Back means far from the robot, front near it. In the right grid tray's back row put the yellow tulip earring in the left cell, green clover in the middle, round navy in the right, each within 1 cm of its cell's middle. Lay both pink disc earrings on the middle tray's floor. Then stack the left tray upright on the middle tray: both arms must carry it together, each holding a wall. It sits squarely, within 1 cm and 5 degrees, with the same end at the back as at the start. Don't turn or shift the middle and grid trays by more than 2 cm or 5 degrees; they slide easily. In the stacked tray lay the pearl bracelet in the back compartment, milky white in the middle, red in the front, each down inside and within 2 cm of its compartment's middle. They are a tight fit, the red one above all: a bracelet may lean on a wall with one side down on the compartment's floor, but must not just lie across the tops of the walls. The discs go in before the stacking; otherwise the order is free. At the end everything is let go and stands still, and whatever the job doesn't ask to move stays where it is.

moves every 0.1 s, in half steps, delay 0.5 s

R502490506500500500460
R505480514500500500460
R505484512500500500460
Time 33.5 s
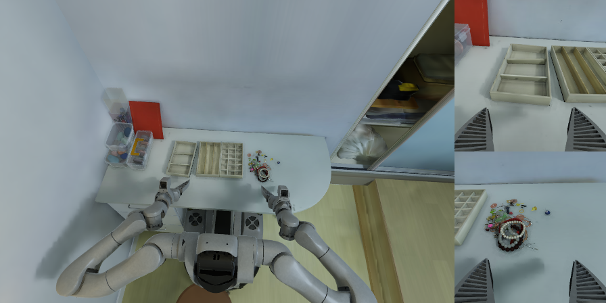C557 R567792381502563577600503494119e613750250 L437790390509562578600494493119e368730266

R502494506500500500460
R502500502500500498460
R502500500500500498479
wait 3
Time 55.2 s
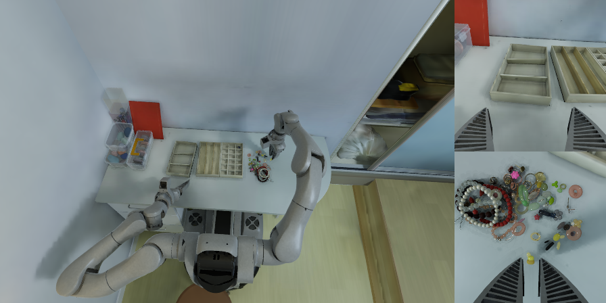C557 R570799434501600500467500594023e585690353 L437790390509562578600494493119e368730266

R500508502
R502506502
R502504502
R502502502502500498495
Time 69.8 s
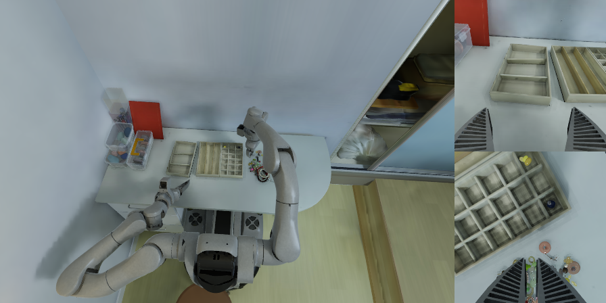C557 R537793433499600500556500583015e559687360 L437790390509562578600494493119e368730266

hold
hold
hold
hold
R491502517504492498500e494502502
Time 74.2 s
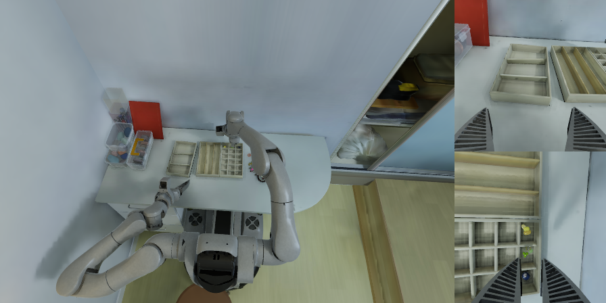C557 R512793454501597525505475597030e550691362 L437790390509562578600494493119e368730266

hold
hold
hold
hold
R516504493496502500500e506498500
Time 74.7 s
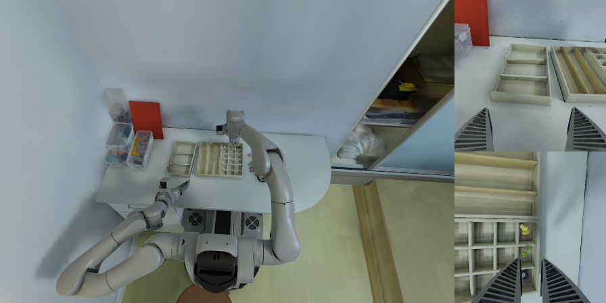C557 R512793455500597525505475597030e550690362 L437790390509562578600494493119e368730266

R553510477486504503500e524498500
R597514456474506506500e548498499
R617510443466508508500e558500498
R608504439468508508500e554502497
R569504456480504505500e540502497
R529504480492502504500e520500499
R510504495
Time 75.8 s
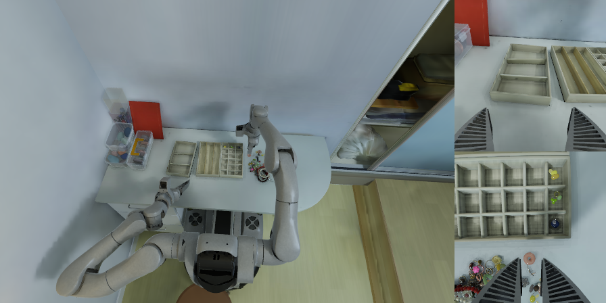C557 R537794441497600501510499600030e562690361 L437790390509562578600494493119e368730266

hold
hold
hold
R500512498
R500524498
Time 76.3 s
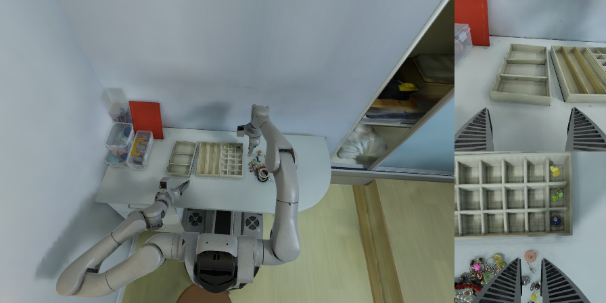C557 R538795441496600501510499600030e562690361 L437790390509562578600494493119e368730266

R500532500
R500534500e513528509
R500524500e512524507
R506524500
R504526502
R502520502
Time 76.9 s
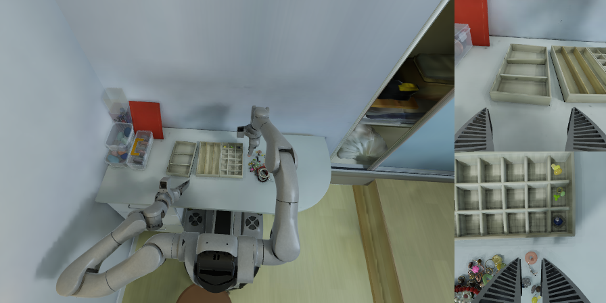C557 R537797441496600501510500600030e563691361 L437790390509562578600494493119e368730266

R502510502
R502506504
R502504504
hold
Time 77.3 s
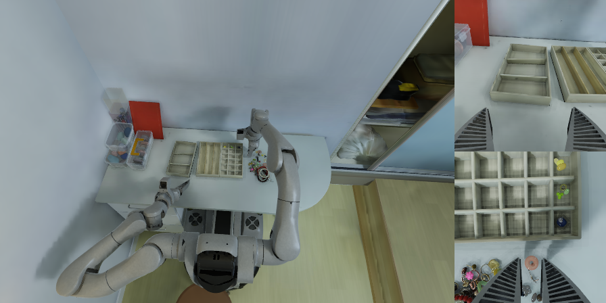C557 R537802441495600500510500599030e564694362 L437790390509562578600494493119e368730266

R502500502500500498495
R502500502500500498495
R502500502500500498495e506506502
R500500500500500500495e508506499
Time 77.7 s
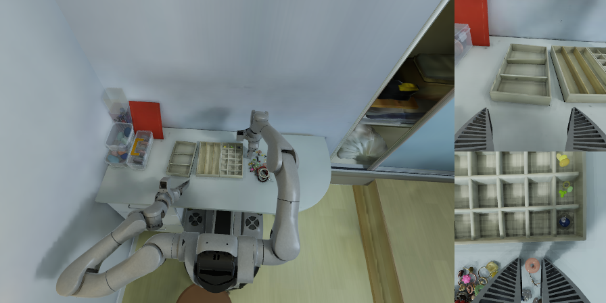C557 R537804440495600500510500599030e564695363 L437790390509562578600494493119e368730266

R502502500500502500495
R502500500500500500495
R500500502500500500495
R500500502500500500495
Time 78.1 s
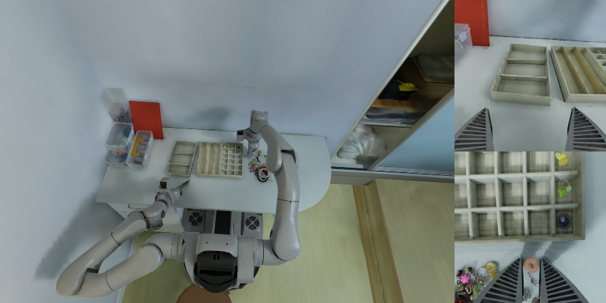C557 R537804441496600500510500600024e564696363 L437790390509562578600494493119e368730266

R500500500500500500495
R498488498500500500508
R500476500
R500470502
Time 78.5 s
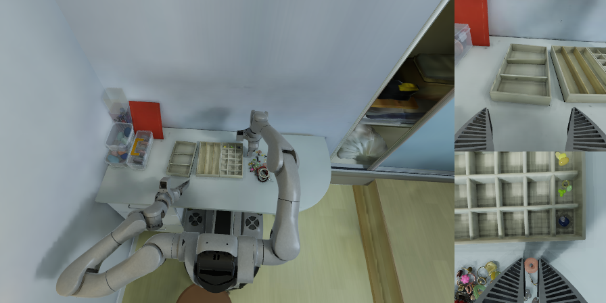C557 R537804441496600500510500599019e565697363 L437790390509562578600494493119e368730266

R500468504502490500500
R498466502502480500500
R496472500502482500500
R498472502502482500500
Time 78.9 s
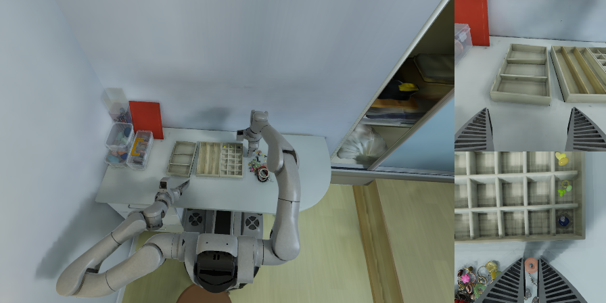C557 R537804441496600500510500599019e565696363 L437790390509562578600494493119e368730266

R500470502500478500500
R500472502500480502500
R500484502502490502500
R500492502
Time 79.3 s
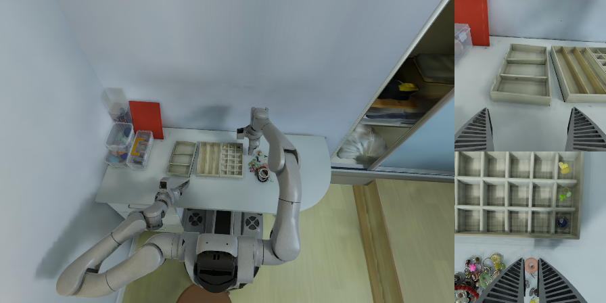C557 R537798441496600500502500600019e565694362 L437790390509562578600494493119e368730266

R500496504
R500498504
R500498504
R500498504
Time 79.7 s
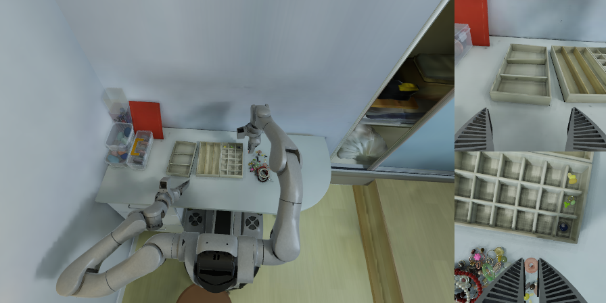C557 R537794440496600500490500599019e566692361 L437790390509562578600494493119e368730266

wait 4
R478498501e486504505
R420496499502500496500e453508511
R349498484e411516518
R307506456498500494500e385522515
R297512431496500494500e380528508
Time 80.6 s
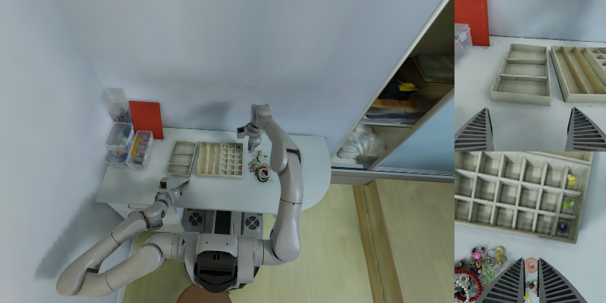C557 R537793441496600501489499599019e566692361 L437790390509562578600494493119e368730266

R323518419496500496500e396528499
R392518437e432520496
R460512470e470510498
R495508490
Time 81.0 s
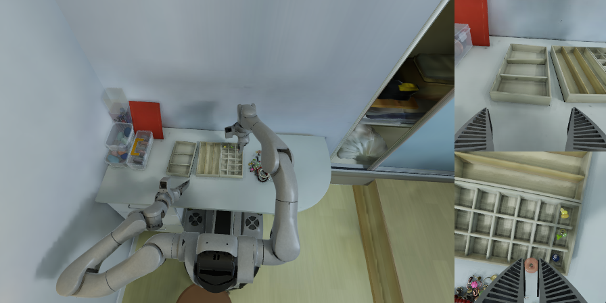C557 R517791440498600503489497599019e556693363 L437790390509562578600494493119e368730266

R500504498
R500504498
R502504496
R502504494
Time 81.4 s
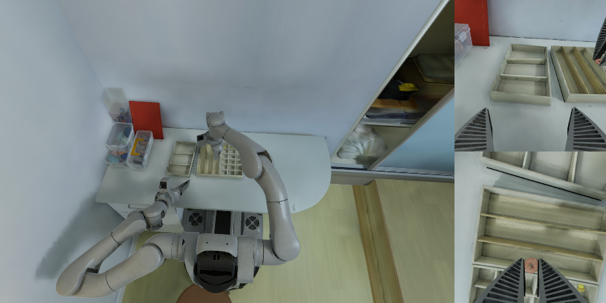C557 R487793428499600501489499599019e539697363 L437790390509562578600494493119e368730266

R502502496
hold
hold
R504510496
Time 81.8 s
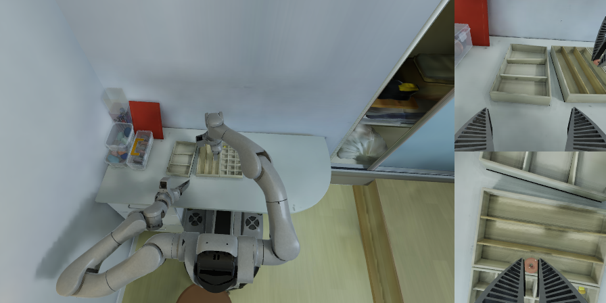C557 R486793428499600501489499599019e538697363 L437790390509562578600494493119e368730266

R506520494
R504526496
R500530498
R498530498e501524508
R496528498
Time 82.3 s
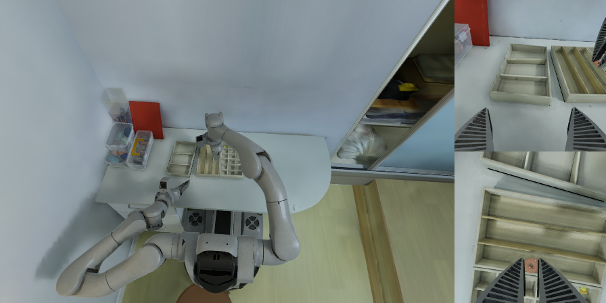C557 R487794427500600501489499599019e538697363 L437790390509562578600494493119e368730266

R500524500
R500514502
R500506502
R498502504500502500515
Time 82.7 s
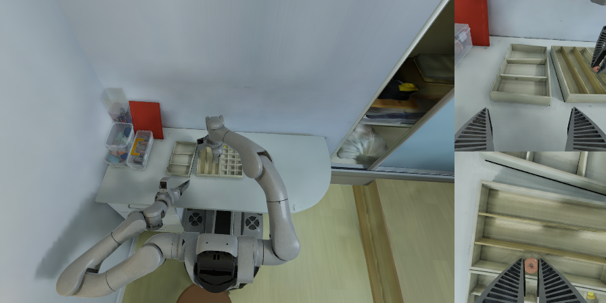C557 R488799427500600501489499599019e539698364 L437790390509562578600494493119e368730266

R498502504500502500515
R500502502500500500510
hold
hold
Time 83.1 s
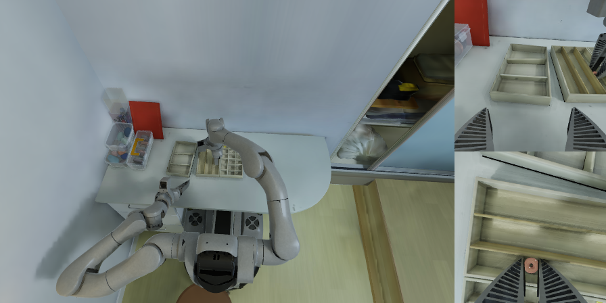C557 R488803426500600500489500599019e540701364 L437790390509562578600494493119e368730266

hold
hold
R500488502
R500476500
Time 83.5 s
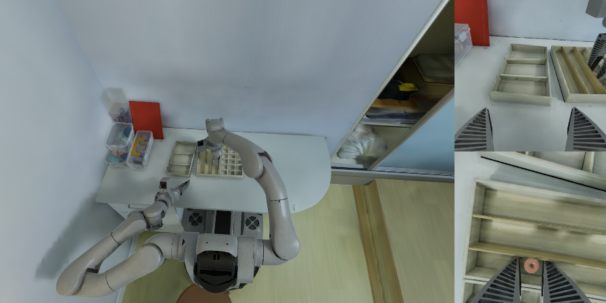C557 R487803426499600500490500599033e540702365 L437790390509562578600494493119e368730266

R500468500
R498466500
R498470500
R496470500500482500500
R496470498500466500500
R496480498498476502500
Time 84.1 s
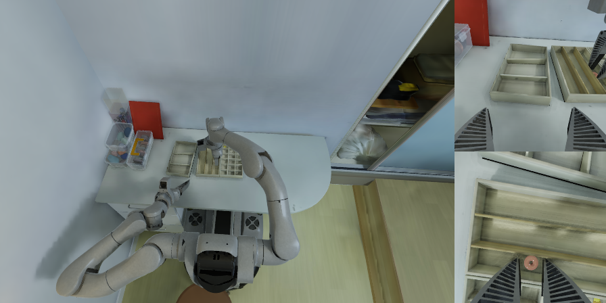C557 R488801426500600500490500599033e540701364 L437790390509562578600494493119e368730266

R498490498498492502500
R500498498
hold
hold
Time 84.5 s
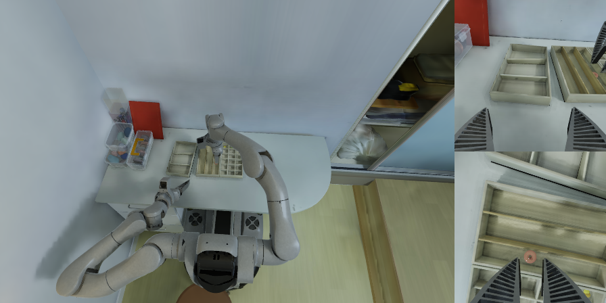C557 R488795427500600500482500598033e540698364 L437790390509562578600494493119e368730266

hold
hold
R502498506e500498500
R507496518504496500500e506500502
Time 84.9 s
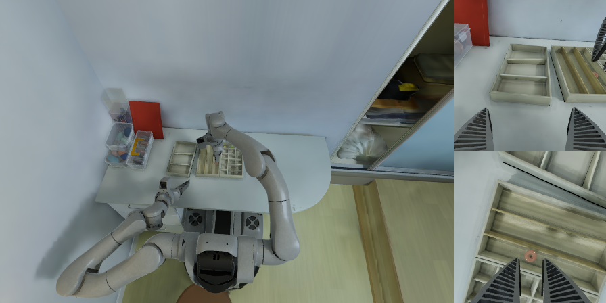C557 R487793427499600500475500597033e541697363 L437790390509562578600494493119e368730266

R516492533506488502500e516502503
R529490550508482503500e528502504
R544490563512478501500e536504506
R554488569512474501500e542506505
R564490566512472501500e546510505
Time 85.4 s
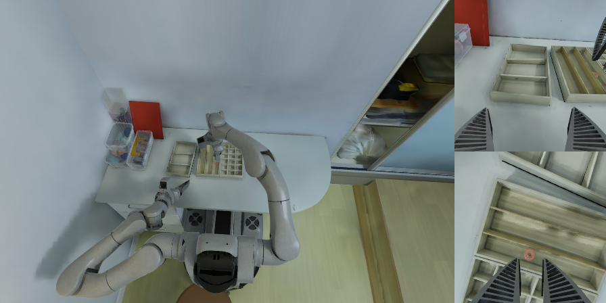C557 R488793428499600500474499597033e542697363 L437790390509562578600494493119e368730266

R580492565512470497500e552510505
R587496553508468496500e552512503
R599502542506466494500e554514501
R606506529504466494500e558512498
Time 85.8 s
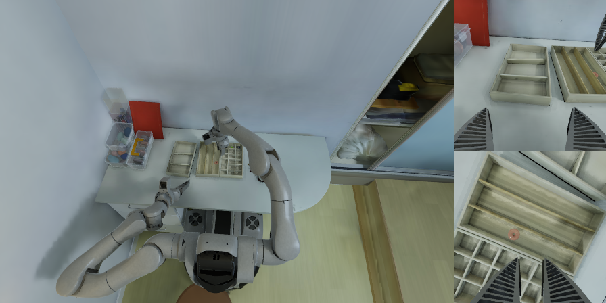C557 R495790439498600508461492592033e547697364 L437790390509562578600494493119e368730266

R611512515501468492500e558512496
R612516503499470490500e554514495
R610520489495474490500e550514495
R605522481493476490500e544514493
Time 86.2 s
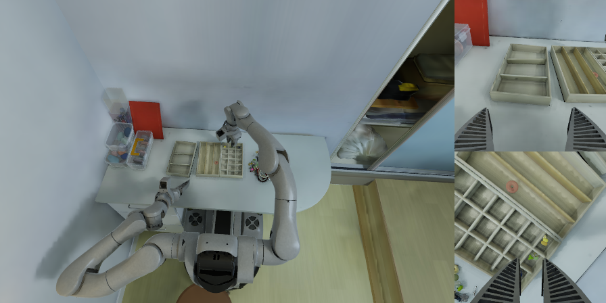C557 R511788451498599515441487580033e556699365 L437790390509562578600494493119e368730266

R593520476494478492500e538514494
R577518475492484493500e530512494
R557516476494488494500e520510497
R533512484496492496500e514506497
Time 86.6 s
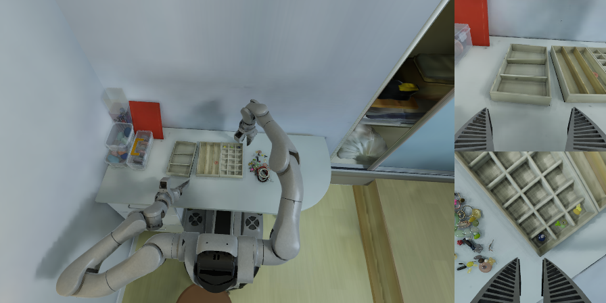C557 R534790454502599516424491564033e567702364 L437790390509562578600494493119e368730266

R511506491e506502500
R502502498
R496502498
R496502498
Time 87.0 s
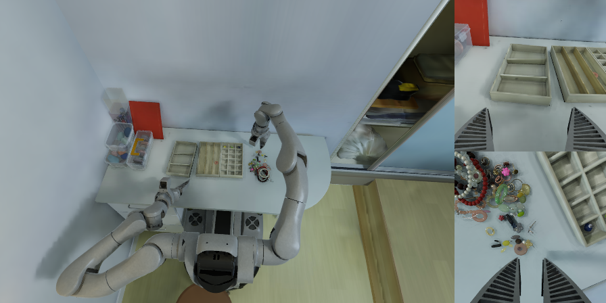C557 R552794450506599512415499553033e573704363 L437790390509562578600494493119e368730266

R498504496
R498504496
hold
hold
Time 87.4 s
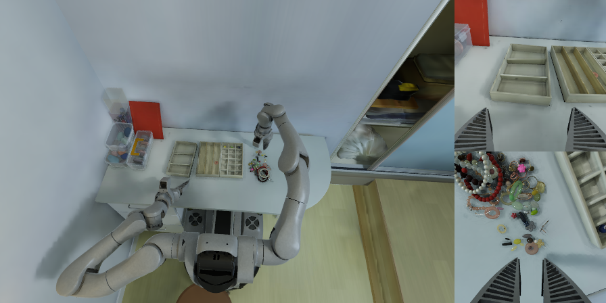C557 R555794448507599511414500551033e575704363 L437790390509562578600494493119e368730266

hold
R500512502
R502524504
R506530506
R508532505
R506522504
R504522502
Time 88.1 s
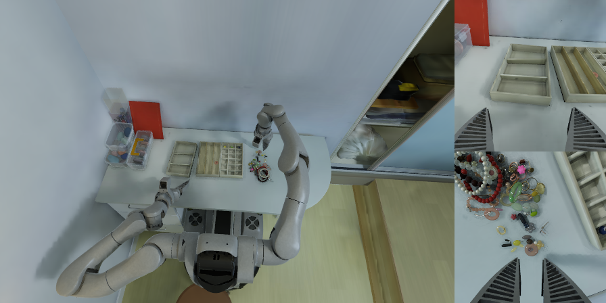C557 R554795448507599511414500551033e575705363 L437790390509562578600494493119e368730266

R504526500
R504522500e494496500
R500512494e496482498
R490500493
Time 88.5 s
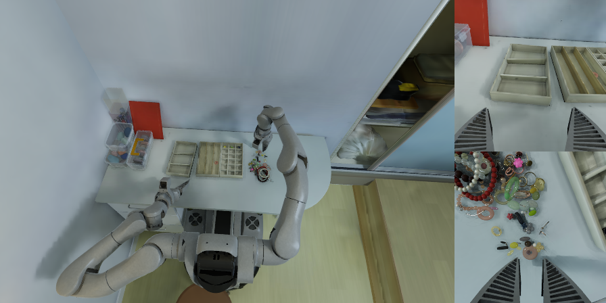C557 R555800449506599511414499551033e575707363 L437790390509562578600494493119e368730266

R492500493
R498500496
R500500500
R500500500
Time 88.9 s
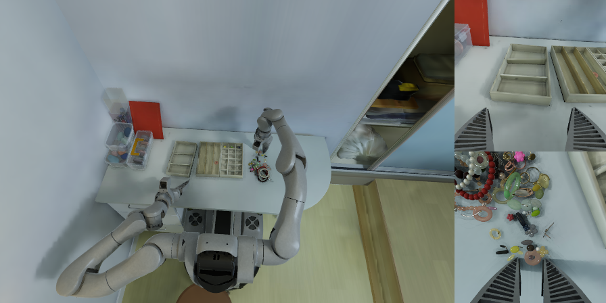C557 R555804449506599511414500552033e574708364 L437790390509562578600494493119e368730266

R498502496
hold
hold
hold
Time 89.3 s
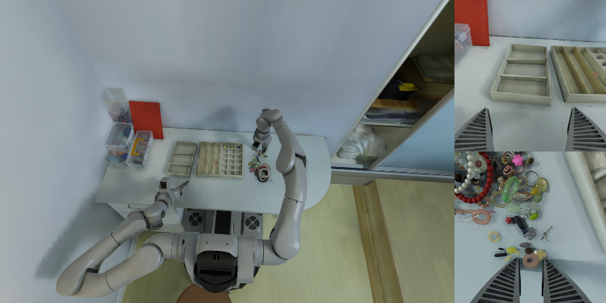C557 R555804448507599511414500551033e574706363 L437790390509562578600494493119e368730266

hold
R502500502500500500495
R502500502500500500495
R500502500500500500495
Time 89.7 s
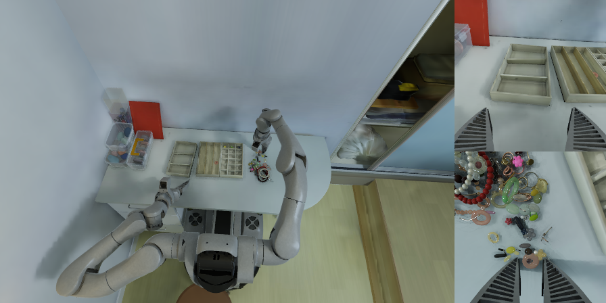C557 R554804448506599511414500551034e574706363 L437790390509562578600494493119e368730266

R500502498500500500495
R500500500500500500495
R498500500500500500495
R498500500500500500495
R498500500500500500495
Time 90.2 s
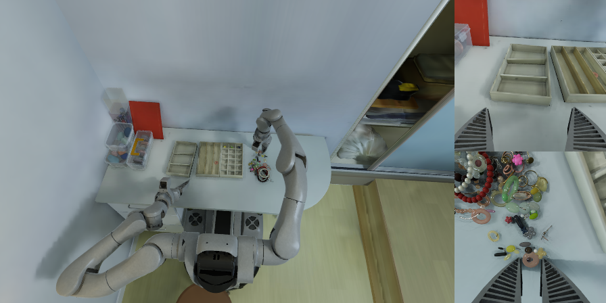C557 R554804448506599511414500551028e574706363 L437790390509562578600494493119e368730266

R498500500500500500495
R498500500500500500495
R498500500500500500508
R500488500
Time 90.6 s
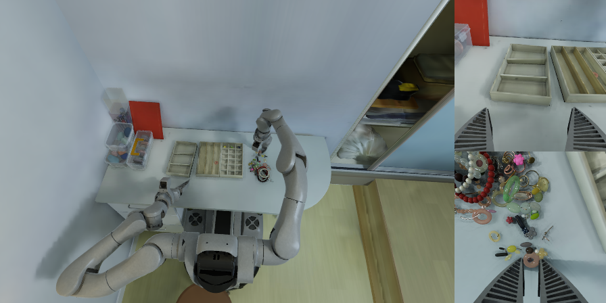C557 R555804448507599511414500551022e575706363 L437790390509562578600494493119e368730266

R500476500
R500470502
R500470502502514502500
R500472502502528504500
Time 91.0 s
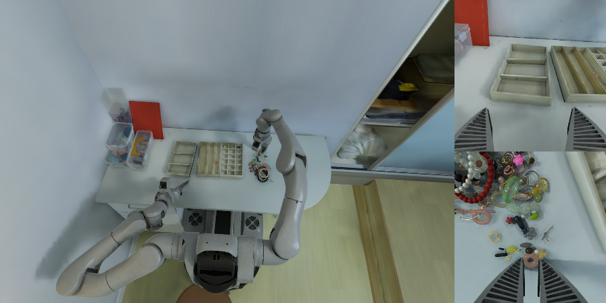C557 R554804448507599511414500551021e574705363 L437790390509562578600494493119e368730266

R504470502502534504500
R508470501502534502500
R508470501504534502500e497460488
R508472501504534502500e495460488
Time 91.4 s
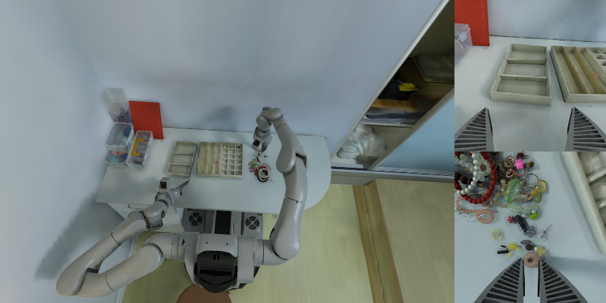C557 R554801448507599511415500553021e574704363 L437790390509562578600494493119e368730266

R500476506504520502500
R502488502500506500500
R504498500
R502500500
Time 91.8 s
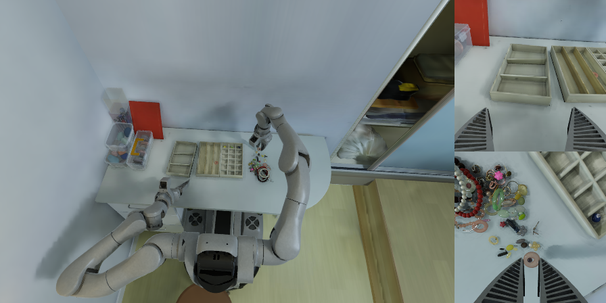C557 R554796448506599510429497571021e575699361 L437790390509562578600494493119e368730266

hold
hold
hold
hold
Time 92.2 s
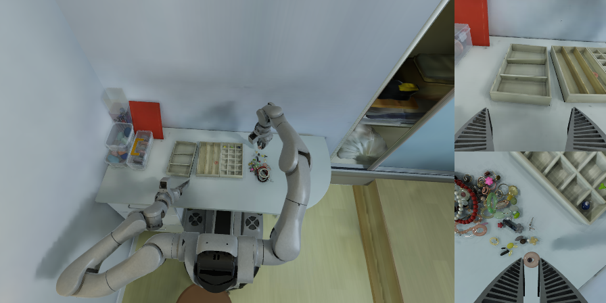C557 R554793448506599511438495579021e575695360 L437790390509562578600494493119e368730266

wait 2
R494498502502502500500e498496498
R481496511504506502500e492496503
R465490524506510502500e480500507
R446488533508514501500e467502510
R430490532508520503500e459504513
R418490529508524503500e453506513
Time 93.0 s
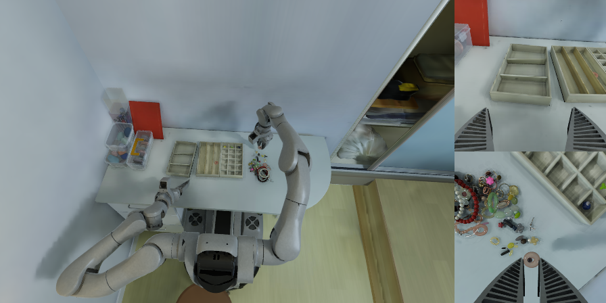C557 R554793448506599510438496578021e574695360 L437790390509562578600494493119e368730266

R409492522508528505500e449506513
R400496510506530506500e445508512
R398500500504530506500e439512510
R397504486501532508500e436514508
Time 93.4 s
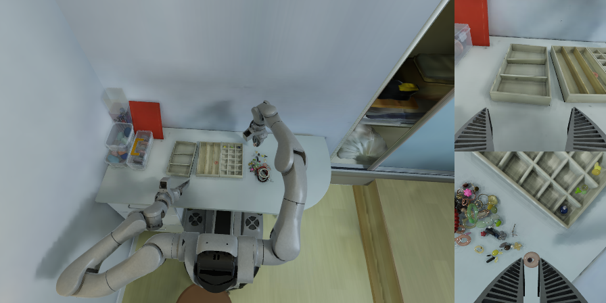C557 R545791453505599514445491583021e570696361 L437790390509562578600494493119e368730266

R398510470499532508500e436514506
R403514460496530506500e438514502
R413518451492528504500e440516500
R420518447492526504500e444518500
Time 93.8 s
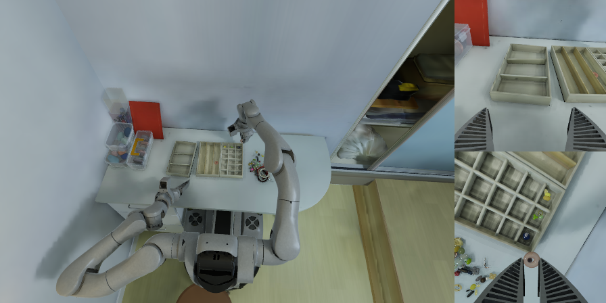C557 R525788457503598519463484592021e559697364 L437790390509562578600494493119e368730266

R428518444492524504500e454514497
R449518449492520503500e462512496
R464512462494514500500e470510496
R479508477496508500500e482506497
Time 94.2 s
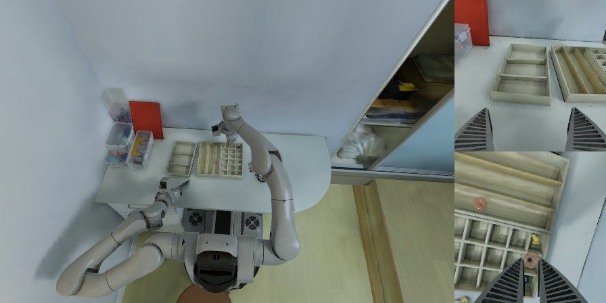C557 R505790450501599516485484598021e547699365 L437790390509562578600494493119e368730266

R491504491e492504499
hold
hold
R504502502
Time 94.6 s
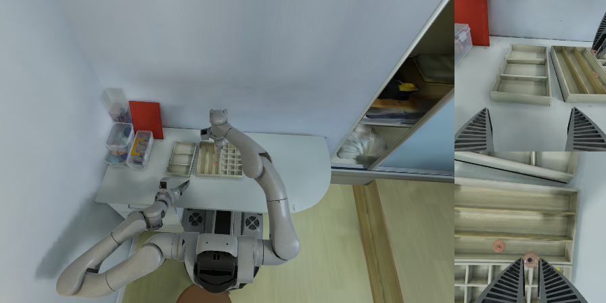C557 R491793440500599510500490599021e539702364 L437790390509562578600494493119e368730266

R504500502
R504500502
hold
hold
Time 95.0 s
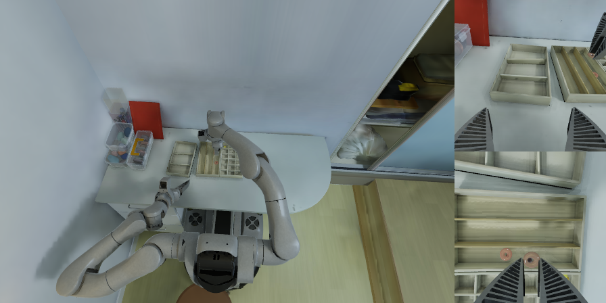C557 R489793437499600509502491600021e537703364 L437790390509562578600494493119e368730266

hold
R500510502
R500520502
R500528500
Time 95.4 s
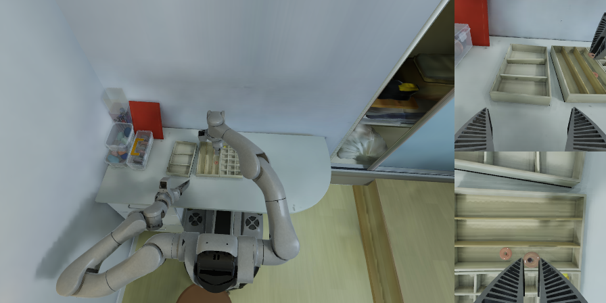C557 R489793437500600509503491600021e537703364 L437790390509562578600494493119e368730266

R500530498
R500530498
R498530498
R498524496
R498514496
R498508498
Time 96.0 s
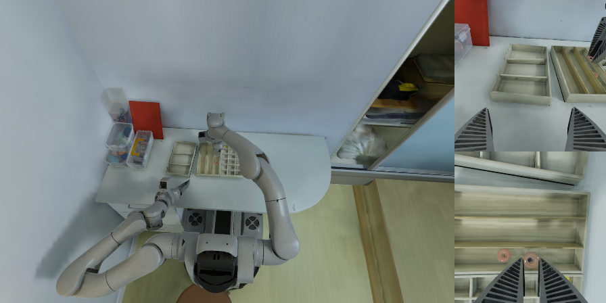C557 R489797438500600509503491600021e537704365 L437790390509562578600494493119e368730266

R498504498500502502514
R498502500500502502511
R498500500500500500506e500510502
Re500510502
